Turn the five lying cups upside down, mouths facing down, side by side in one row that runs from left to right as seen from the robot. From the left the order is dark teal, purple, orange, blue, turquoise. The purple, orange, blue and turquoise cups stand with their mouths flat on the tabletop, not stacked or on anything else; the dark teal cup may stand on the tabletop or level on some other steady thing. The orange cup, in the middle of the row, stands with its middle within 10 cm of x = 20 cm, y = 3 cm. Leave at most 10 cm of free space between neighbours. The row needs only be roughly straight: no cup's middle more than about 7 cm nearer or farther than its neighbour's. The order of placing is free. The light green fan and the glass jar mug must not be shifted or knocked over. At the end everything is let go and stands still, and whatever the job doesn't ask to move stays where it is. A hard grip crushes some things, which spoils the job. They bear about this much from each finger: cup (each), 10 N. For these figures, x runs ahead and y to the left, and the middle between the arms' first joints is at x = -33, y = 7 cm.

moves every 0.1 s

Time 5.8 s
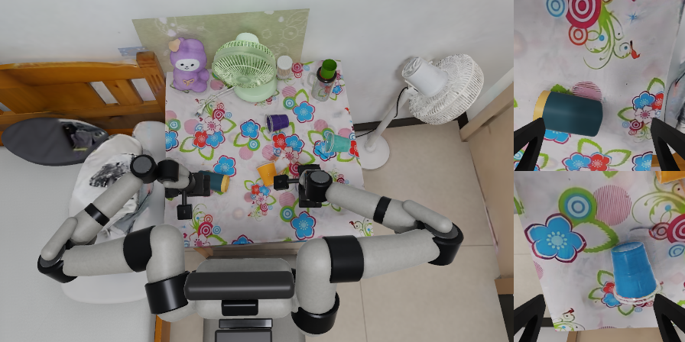C570 R539774330501600498502502600089e593686278 L447773330500600499400500496089e388709271

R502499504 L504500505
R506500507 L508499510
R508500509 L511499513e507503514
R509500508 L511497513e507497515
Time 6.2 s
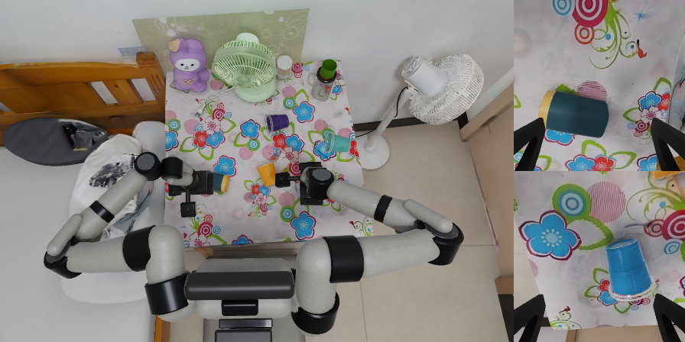C570 R540774333501600498502502600089e593685278 L450774332500600496400500496089e389711274

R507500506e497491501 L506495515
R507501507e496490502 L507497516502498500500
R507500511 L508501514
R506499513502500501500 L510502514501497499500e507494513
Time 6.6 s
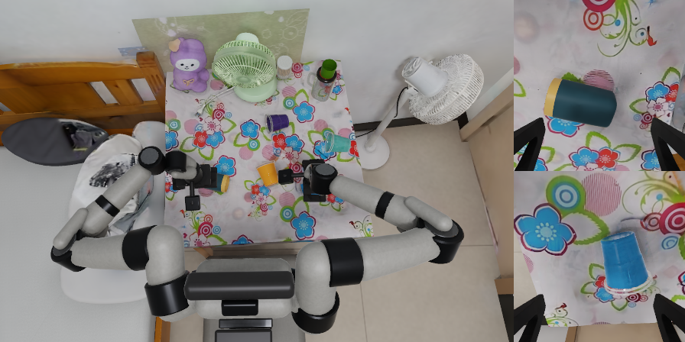C570 R543774335501600497502503600089e592683279 L453774337501600497400501494089e391713278

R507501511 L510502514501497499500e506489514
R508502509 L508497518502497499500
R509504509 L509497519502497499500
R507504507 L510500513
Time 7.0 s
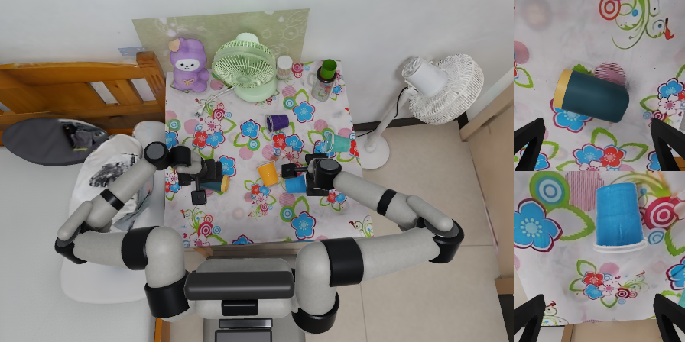C570 R545773339500600500503500600089e592683279 L456774341503600497401503490089e393712281

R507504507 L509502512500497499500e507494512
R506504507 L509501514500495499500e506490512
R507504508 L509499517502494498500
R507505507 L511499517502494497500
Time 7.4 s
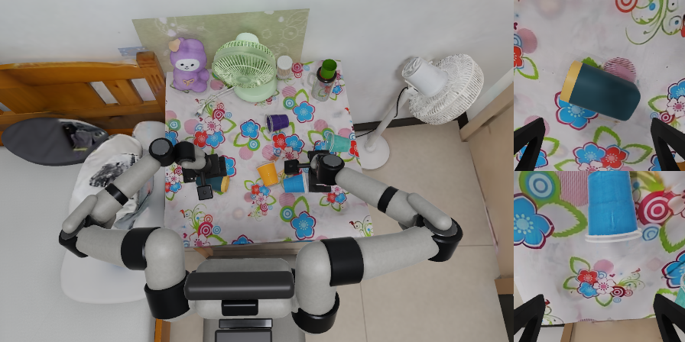C570 R547774343500600499503501600089e592684280 L459775345505600496401505484089e396710285

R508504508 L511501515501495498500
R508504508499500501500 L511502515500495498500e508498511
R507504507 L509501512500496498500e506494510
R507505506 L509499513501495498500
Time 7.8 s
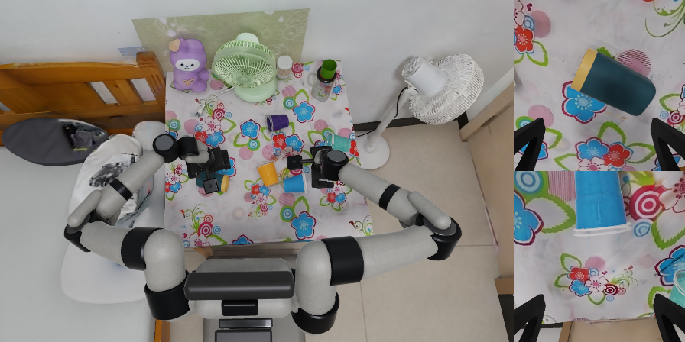C570 R549775346499600499503501600089e592684280 L462776350509600496403508477089e398711288

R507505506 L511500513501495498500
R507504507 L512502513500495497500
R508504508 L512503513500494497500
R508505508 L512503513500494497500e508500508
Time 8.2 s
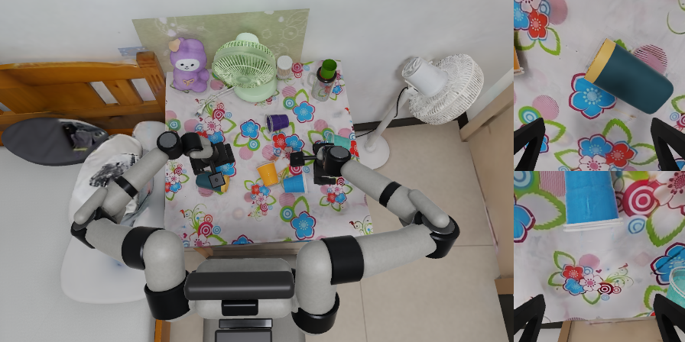C570 R551776349498600498503502600089e592685282 L466777354512599497405510469089e400713291

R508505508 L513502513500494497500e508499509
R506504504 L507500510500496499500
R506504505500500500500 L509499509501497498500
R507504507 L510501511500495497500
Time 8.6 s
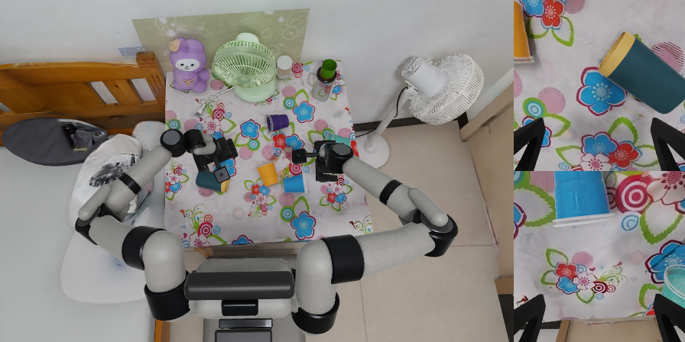C570 R553776353498600499503501600089e591686283 L469778358515599498409513462089e403714293

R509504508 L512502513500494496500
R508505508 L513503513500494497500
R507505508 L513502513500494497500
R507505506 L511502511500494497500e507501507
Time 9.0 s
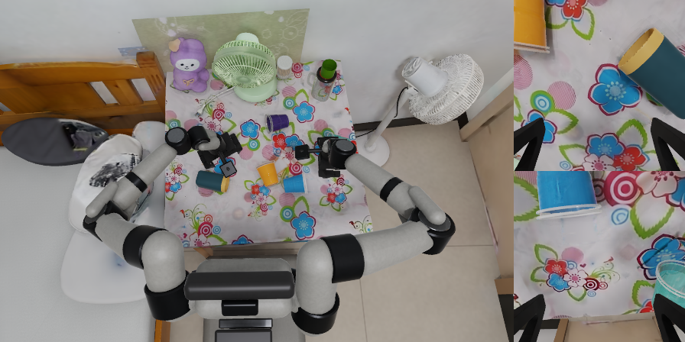C570 R556777356498600499504501600089e591688284 L473779363520598498413517454089e406716295

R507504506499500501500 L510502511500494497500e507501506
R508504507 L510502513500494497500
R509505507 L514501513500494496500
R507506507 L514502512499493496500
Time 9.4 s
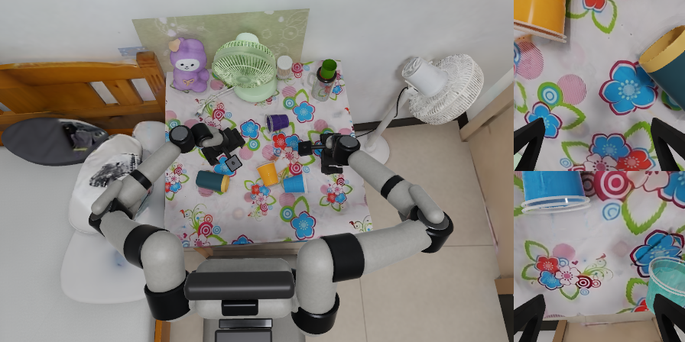C570 R558778360497600499504501600089e591689285 L476780367523597500418520446089e408718297

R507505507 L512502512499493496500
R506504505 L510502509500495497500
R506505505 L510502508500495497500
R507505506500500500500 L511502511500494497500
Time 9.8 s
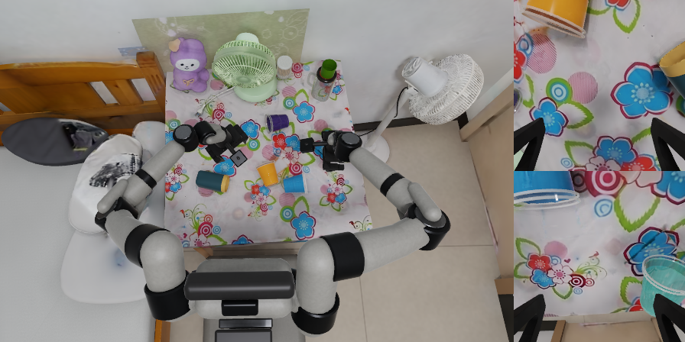C570 R559779362497600499504501600089e590690286 L479781370527596501422522441089e410720299

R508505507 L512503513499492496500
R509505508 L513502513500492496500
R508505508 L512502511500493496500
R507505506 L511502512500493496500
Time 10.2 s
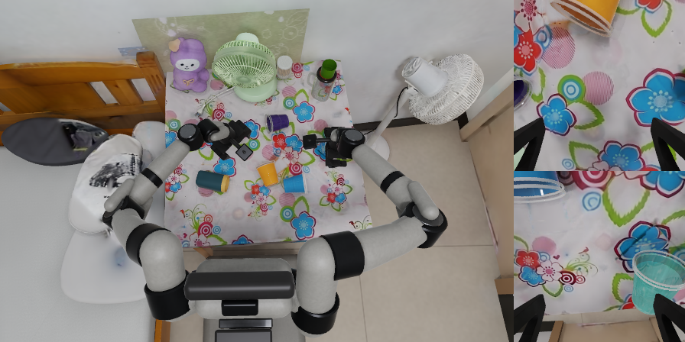C570 R562780366496600500504500600089e590692288 L483782374531595503430525433089e414722300

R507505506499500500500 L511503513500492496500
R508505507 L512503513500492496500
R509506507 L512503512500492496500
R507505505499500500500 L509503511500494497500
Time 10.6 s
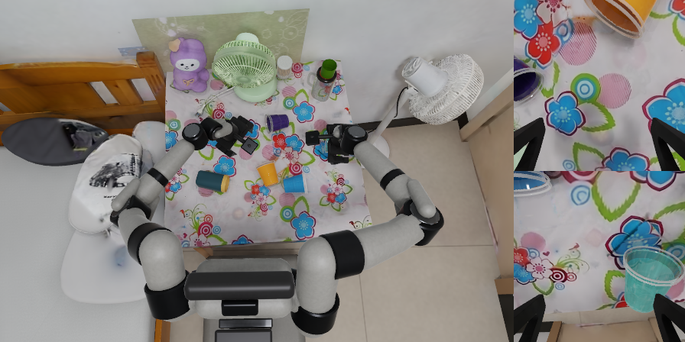C570 R564781369496600500504500600089e589694289 L487783379537593506441528424089e417726301

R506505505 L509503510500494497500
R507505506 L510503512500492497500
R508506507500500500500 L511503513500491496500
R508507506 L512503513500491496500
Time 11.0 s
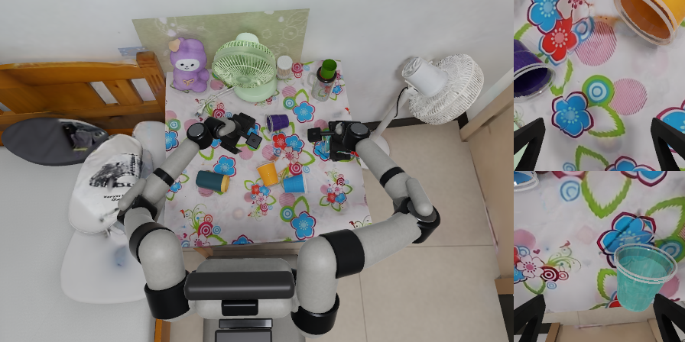C570 R566782373495600500505500600089e588695291 L490785384540591509451530418089e421728302

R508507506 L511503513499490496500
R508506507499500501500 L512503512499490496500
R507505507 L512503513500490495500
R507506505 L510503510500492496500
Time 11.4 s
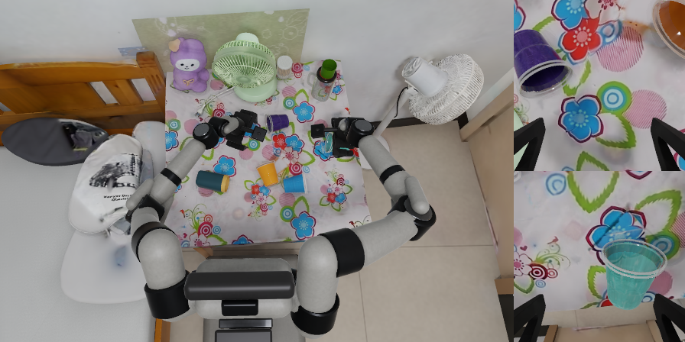C570 R568782376494600501505499600089e587697293 L494786388544589513463531412089e425731303

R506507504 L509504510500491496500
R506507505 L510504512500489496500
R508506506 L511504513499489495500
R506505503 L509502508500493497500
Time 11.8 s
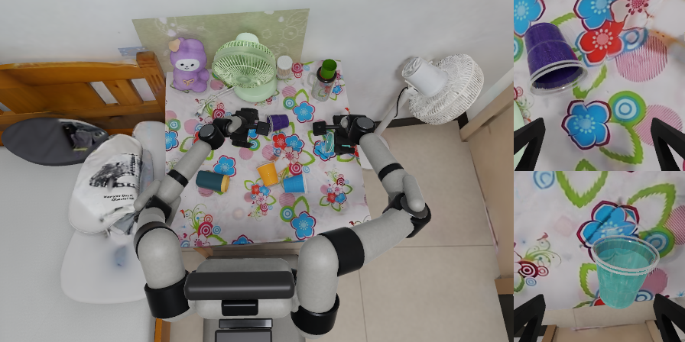C570 R570784379494600501505499600089e585699295 L497788392547586519479531407089e429734304

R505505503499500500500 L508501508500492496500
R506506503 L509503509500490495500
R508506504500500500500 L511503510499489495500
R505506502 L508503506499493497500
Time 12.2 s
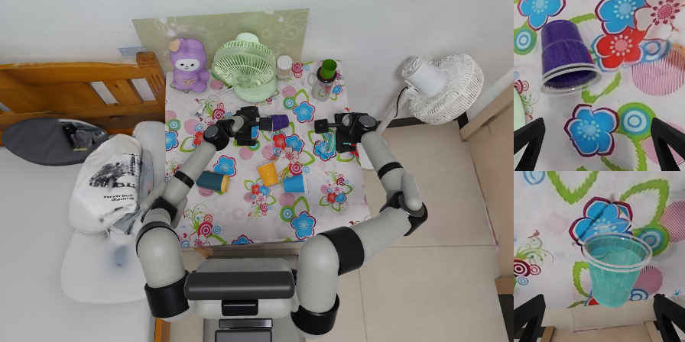C570 R572785382493600501505499600089e584701296 L500789395549584524493531405089e433737304

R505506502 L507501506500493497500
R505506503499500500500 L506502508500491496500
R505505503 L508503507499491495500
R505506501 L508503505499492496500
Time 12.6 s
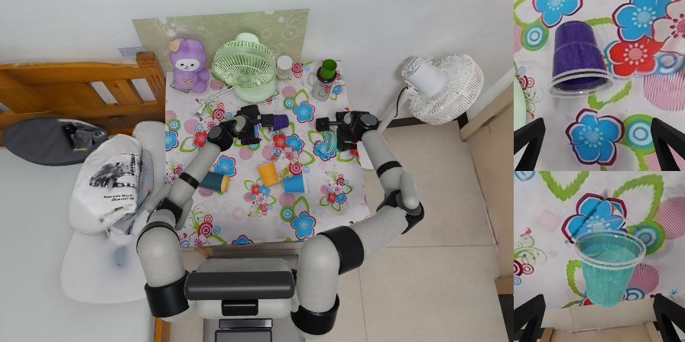C570 R573785383492600502506499600089e583702297 L501790397550582529504531405089e436739303

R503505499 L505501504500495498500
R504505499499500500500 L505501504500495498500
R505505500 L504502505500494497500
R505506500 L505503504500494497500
